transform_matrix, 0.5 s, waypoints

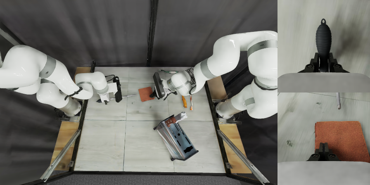R 103 -31 24, -15 67 -73, 97 22 0, 0. L 65 299 38, -1 6 -100, 98 21 0, 19. Camera -276 66 880, 43 0 -90, 1 -100 0
right matrix: -0.164 0.975 -0.153 0.103 0.709 0.224 0.669 -0.031 0.686 0.001 -0.728 0.024; gripper: 0.000
left matrix: -0.214 0.977 -0.009 0.065 0.975 0.214 0.059 0.299 0.060 0.004 -0.998 0.038; gripper: 0.019

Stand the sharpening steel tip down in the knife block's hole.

right matrix: -0.117 0.972 -0.203 0.095 0.722 0.223 0.655 -0.041 0.682 -0.070 -0.728 0.086; gripper: 0.040
left matrix: -0.251 0.967 -0.052 0.049 0.964 0.254 0.077 0.281 0.088 -0.031 -0.996 0.103; gripper: 0.000
